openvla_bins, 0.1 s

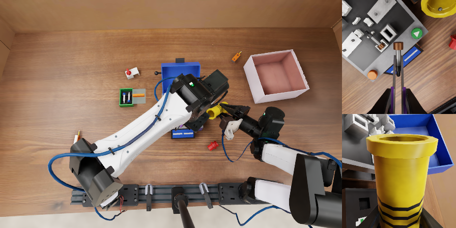R 192 -18 735, -71 -52 48, 19 -80 -57, 34. L 58 16 634, 4 21 98, 74 65 -17, 15. Camera 787, 0 -31 -95

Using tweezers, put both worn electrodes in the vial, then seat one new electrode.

128 128 128 128 128 128 58 136 128 130 128 130 134 33
